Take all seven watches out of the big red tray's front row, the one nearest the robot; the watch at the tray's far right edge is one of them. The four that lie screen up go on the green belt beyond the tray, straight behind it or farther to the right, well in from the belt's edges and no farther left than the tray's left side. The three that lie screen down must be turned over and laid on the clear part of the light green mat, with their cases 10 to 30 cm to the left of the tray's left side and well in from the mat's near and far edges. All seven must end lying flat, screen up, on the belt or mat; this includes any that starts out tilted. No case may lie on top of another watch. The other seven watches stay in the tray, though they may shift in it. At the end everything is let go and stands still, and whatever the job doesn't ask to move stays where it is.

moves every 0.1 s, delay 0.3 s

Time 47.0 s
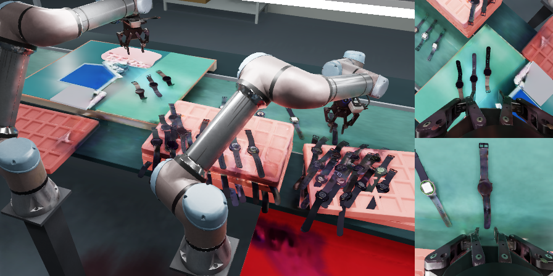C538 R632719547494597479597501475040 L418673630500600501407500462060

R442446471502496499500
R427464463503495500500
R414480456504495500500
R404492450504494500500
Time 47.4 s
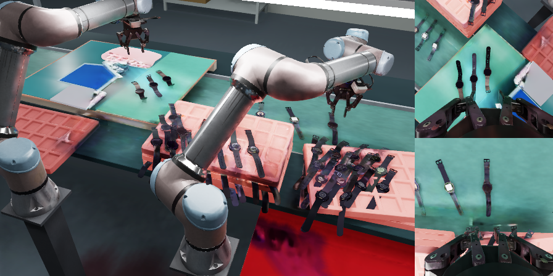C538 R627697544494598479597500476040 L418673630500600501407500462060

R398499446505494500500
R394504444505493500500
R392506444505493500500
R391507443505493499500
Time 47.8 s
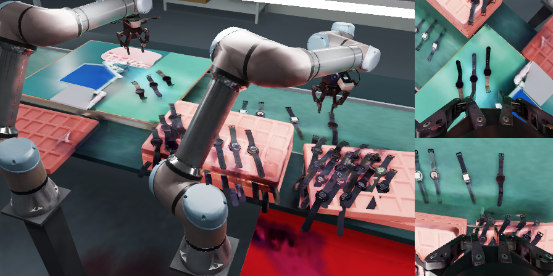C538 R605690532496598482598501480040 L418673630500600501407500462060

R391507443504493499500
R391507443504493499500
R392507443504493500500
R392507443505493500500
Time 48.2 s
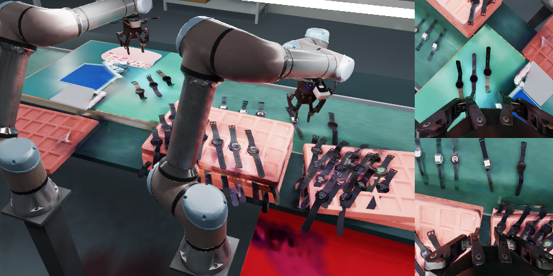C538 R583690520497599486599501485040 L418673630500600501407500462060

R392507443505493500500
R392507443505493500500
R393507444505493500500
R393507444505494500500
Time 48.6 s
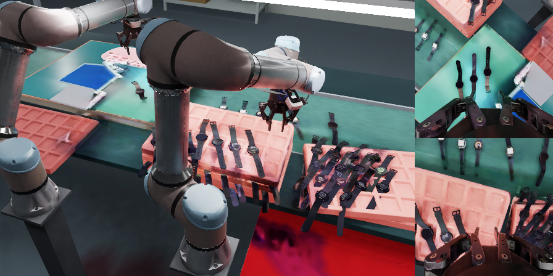C538 R557691506498599489600501491040 L418673630500600501407500462060

R393507444504494500500
R393508443504494500500
R398508445504494500500
R403507447504494500500
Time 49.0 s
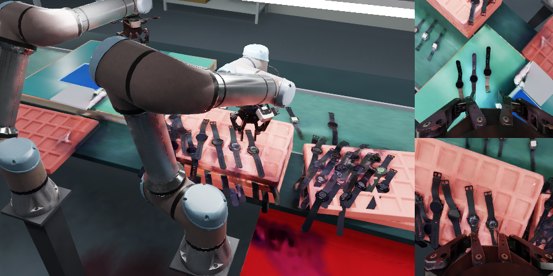C538 R528692491499600494600500497040 L418673630500600501407500462060

R416507454504494500500
R427506460503495500500
R445505470502496500500
R459504477
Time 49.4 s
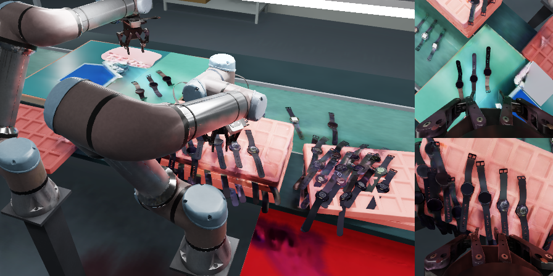C538 R507693480500600497600500502040 L418673630500600501407500462060

R474503485
R484502491
R491502495
R495502497
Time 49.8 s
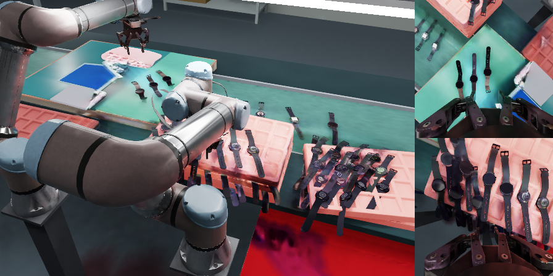C538 R492694472500600500600500505040 L418673630500600501407500462060

R497502498
R498502499
hold
hold
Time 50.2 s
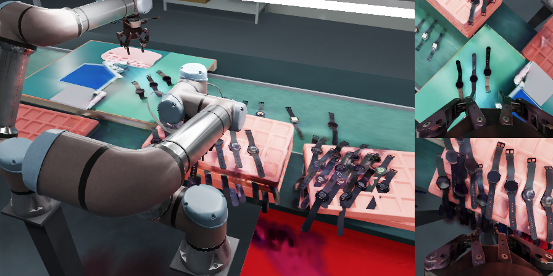C538 R489694470501600500600499506040 L418673630500600501407500462060

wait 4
R500506501
R499512501500501500500
R498522501
R497529502500502500500
R497530501
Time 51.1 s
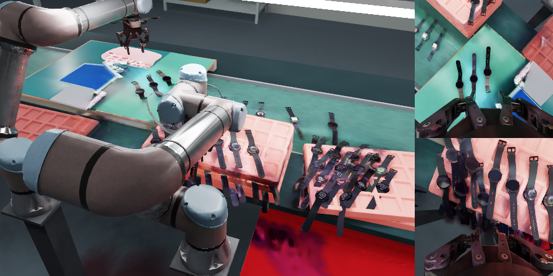C538 R489695470500600499600500506040 L418673630500600501407500462060

R497528501
R498525500
R499522500
R500518500
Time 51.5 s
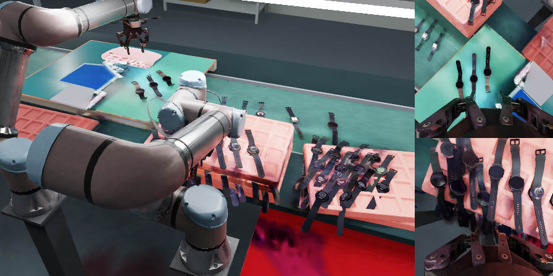C538 R488701470500600499600500504040 L418673630500600501407500462060

R500516500
R500511500500500500460
R500508500500500500460
R500504500500500500460
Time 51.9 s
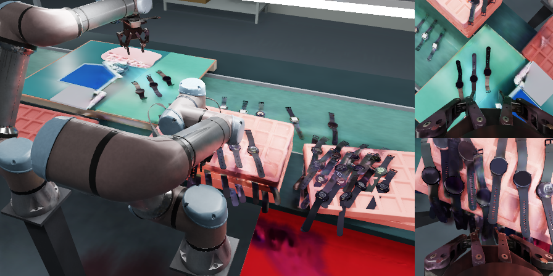C538 R488707470500600499600500504040 L418673630500600501407500462060

R500502500
R500495500501500500470
R500488500501500500481
R500470500501500500481
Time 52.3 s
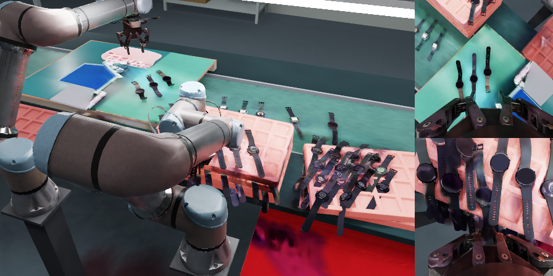C538 R488709470500600499600500504025 L418673630500600501407500462060

R501453501501500500481
R501440501
R501433501
R500441500
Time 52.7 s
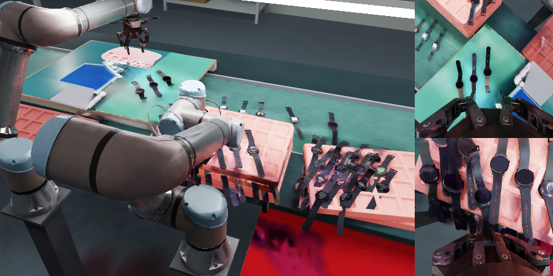C538 R488706470500600499600500504019 L418673630500600501407500462060

R500451500
R500466500
R500479500
R500488500
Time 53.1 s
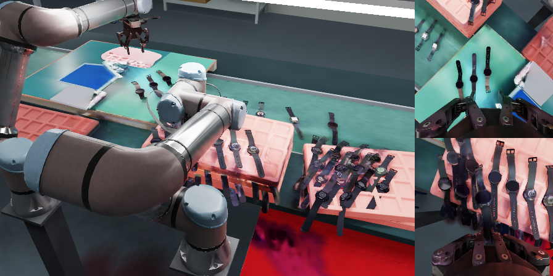C538 R488692470500600500600500504019 L418673630500600501407500462060

R500493500
R500496500
R500497500
R500498500
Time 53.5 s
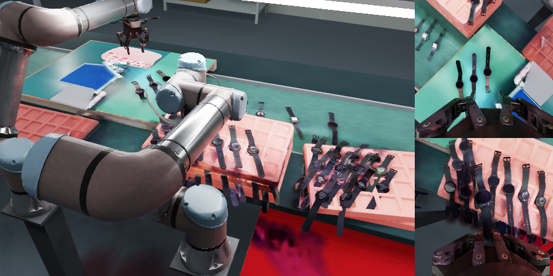C538 R488686470500600500600500504019 L418673630500600501407500462060

hold
hold
R513500508499501500490
R526501516498502500490
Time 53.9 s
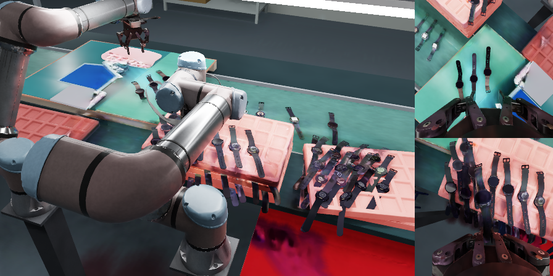C538 R488686470500600500600500504019 L418673630500600501407500462060

R550503532496504500490
R571504545495505500490
R587505555494506501490
R597506561493506501490
R603507563493507501490
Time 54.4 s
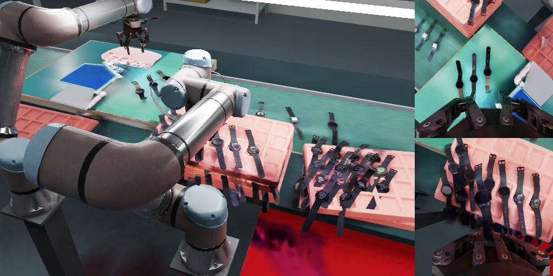C538 R495685475500600498600500502019 L418673630500600501407500462060

R605507564493507501490
R607508565493507501490
R607508565493507501490
R607508565493507501490
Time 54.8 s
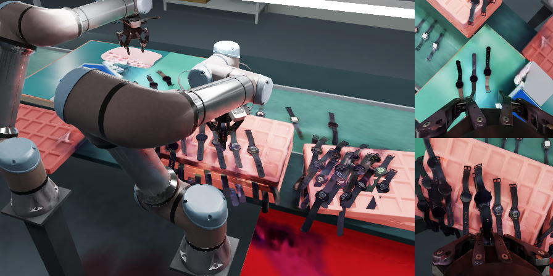C538 R515686488499600494600501497019 L418673630500600501407500462060

R607508565493507501490
R606508565492507501490
R606509565492507501490
R606509565492507501490
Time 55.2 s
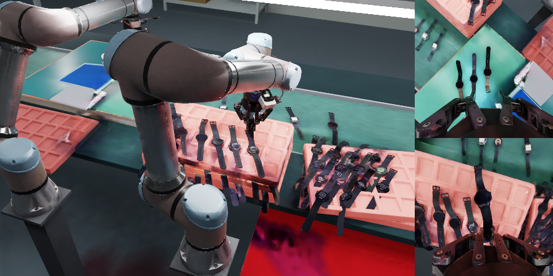C538 R540687505498599488600501491019 L418673630500600501407500462060

R606509565493507501490
R605509565493507501490
R605509565493507501490
R602513563493506501490
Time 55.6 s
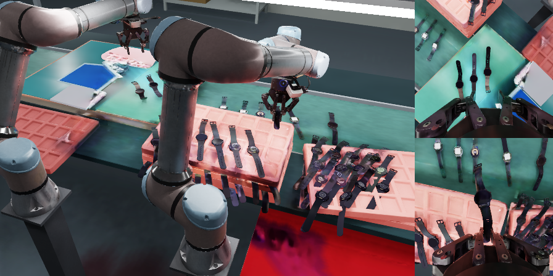C538 R569688523496598481599501484019 L418673630500600501407500462060

R599516561493506501490
R587529553494506501490
R577541546494505501490
R559561535495504501490
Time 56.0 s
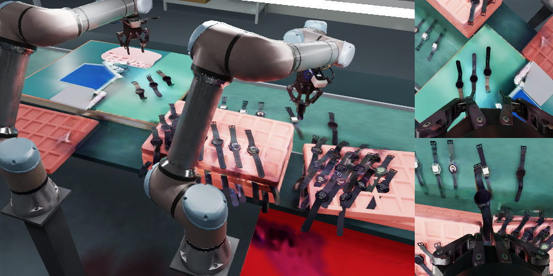C538 R594690539494597476598501479019 L418673630500600501407500462060

R545577527496503500490
R529589517497502500490
R518597510
R510585504
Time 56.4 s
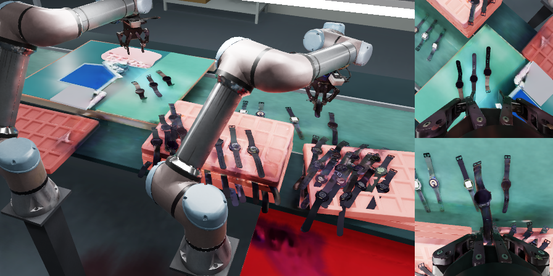C538 R610697549493596473597501475019 L418673630500600501407500462060

R504573501
R501555499
R500540498
R500527498500500501521
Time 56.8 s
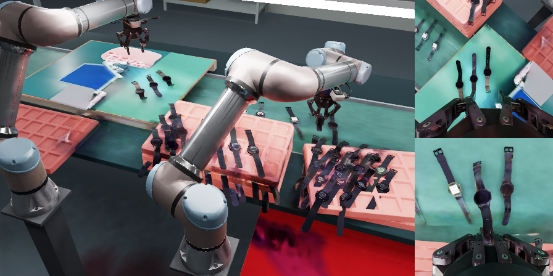C538 R615720553493596472597500474019 L418673630500600501407500462060

R500519498500500501521
R500512498500500501522
R500509499500500501521
R500507499500500500519
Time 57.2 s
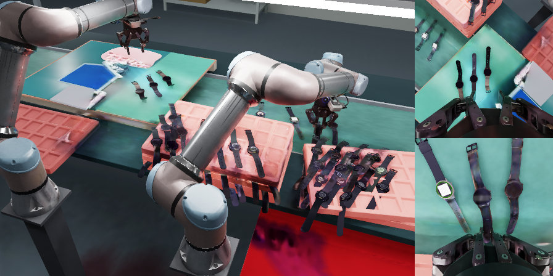C538 R616728553493596472597500474019 L418673630500600501407500462060

R499506498
R499505498
R499503499
hold
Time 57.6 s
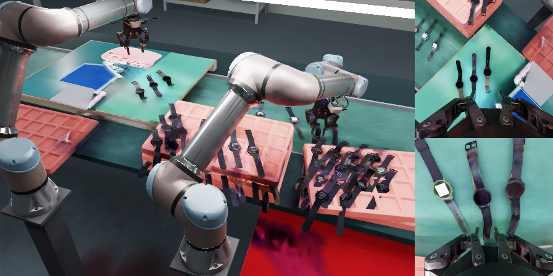C538 R616729553492596472597500474040 L418673630500600501407500462060

hold
hold
R500485500
R500470500
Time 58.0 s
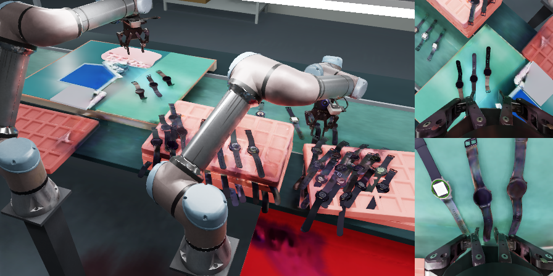C538 R615731553492596472597500474040 L418673630500600501407500462060

R500441500
R501414501
R494402498
R488399494
R473410487502499500500
R460421481503498500500
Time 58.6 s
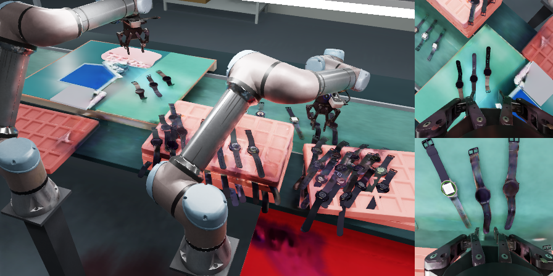C538 R615720552492595471597500474040 L418673630500600501407500462060

R441442472504496499500
R425460464505495499500
R412476456505495499500
R402487451506494499500
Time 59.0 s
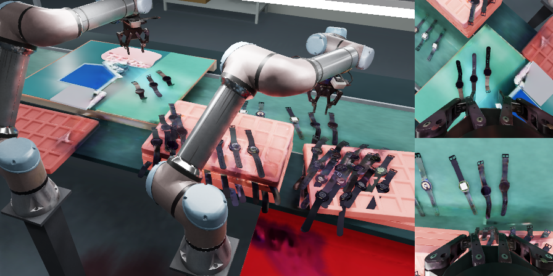C538 R610698550492596472597500475040 L418673630500600501407500462060

R396495447506494499500
R393499446507494499500
R391501445507494499500
R391502445507494499500
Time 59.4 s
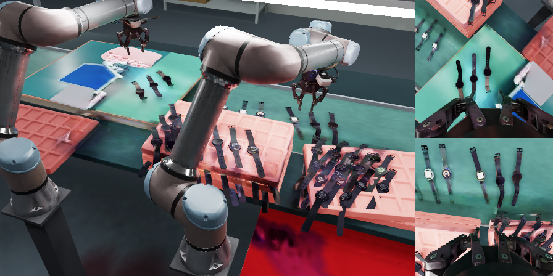C538 R588691538494597476598501479040 L418673630500600501407500462060

R390503444507494499500
R390503444507494499500
R391503444507494499500
R391503444507494499500
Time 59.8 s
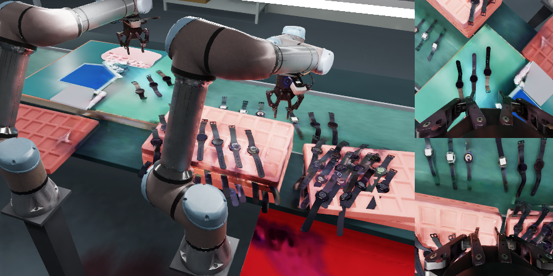C538 R562691525496598481599501484040 L418673630500600501407500462060

R391503445507494499500
R391504445507494500500
R391504445507494500500
R391504444507494500500
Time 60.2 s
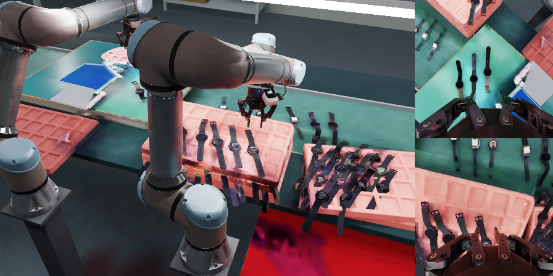C538 R535692511498599486599501489040 L418673630500600501407500462060

R392504444506494499500
R392504444506494499500
R397504446506494499500
R402503449506495499500
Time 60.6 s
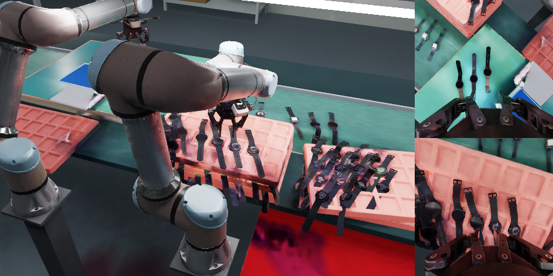C538 R512693500498600491600501494040 L418673630500600501407500462060

R415503455506495500500
R426502461505496500500
R444501470504497500500
R458501478503498500500
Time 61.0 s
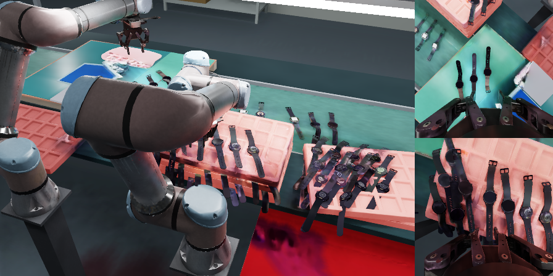C538 R487694487500600495600500499040 L418673630500600501407500462060

R473500486
R484500492
R491499496
R496499498
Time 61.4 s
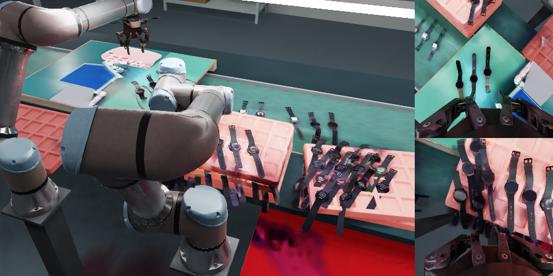C538 R472695478500600499600500501040 L418673630500600501407500462060

R498499499
hold
hold
hold
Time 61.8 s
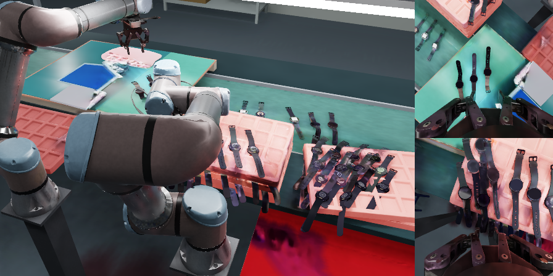C538 R470695477500600499600500502040 L418673630500600501407500462060

hold
R498506501500501500500
R497513502500502500500
R495523503500504500500
R494531504500506500500
R495532503500505500500
R497530503500504500500
R498526502
